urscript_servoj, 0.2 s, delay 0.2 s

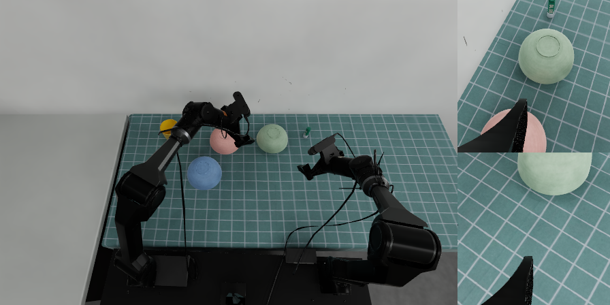R joints -9 88 -47 52 35 -84, 356 -261 147, 49 35 -80, 57 -82 -1, 99. L joints -27 115 -108 -28 55 49, 431 -17 230, 25 -60 -76, -92 -39 1, 99. Camera -36 16 947, 46 2 -89, 3 -100 -1
servoj([-0.1639, 1.5371, -0.8117, 0.9093, 0.6045, -1.4715]) # right
rq_move(2) # right
servoj([-0.4736, 2.0020, -1.8826, -0.4968, 0.9622, 0.8521]) # left
rq_move(2) # left

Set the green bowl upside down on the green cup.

halt
